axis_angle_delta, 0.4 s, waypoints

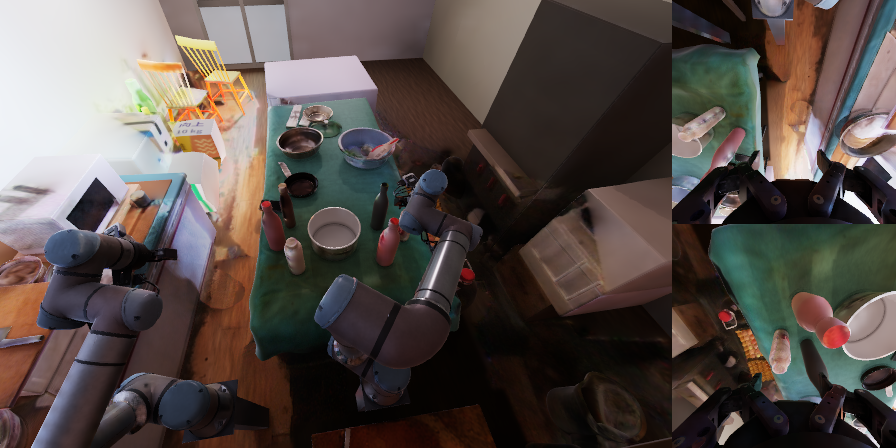R 543 -518 311, 46 -13 -88, 28 96 1, 88. L 371 368 399, 46 0 -89, -3 100 -1, 88. Camera -129 -112 1110, 62 -9 -78, -14 -99 0

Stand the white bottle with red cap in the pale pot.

right position: 6.6 -4.2 -6.3; rotation: -0.12 -0.23 -0.97 6.7
